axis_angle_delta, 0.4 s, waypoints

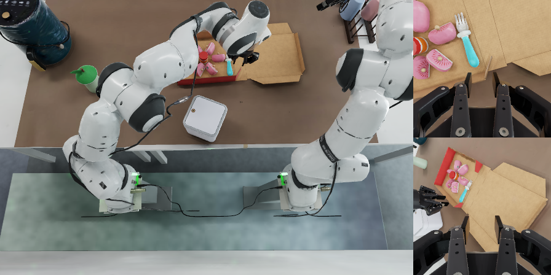R 626 -449 267, -6 71 -70, 51 -58 -63, 39. L 473 -131 119, 8 6 -100, -25 -96 -8, 36. Camera -156 16 1131, 27 0 -96, -1 -100 0

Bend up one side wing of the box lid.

right position: 0.0 0.0 0.0; gripper: 3.9
left position: -2.7 -6.3 0.3; rotation: 0.31 -0.17 -0.94 30.5
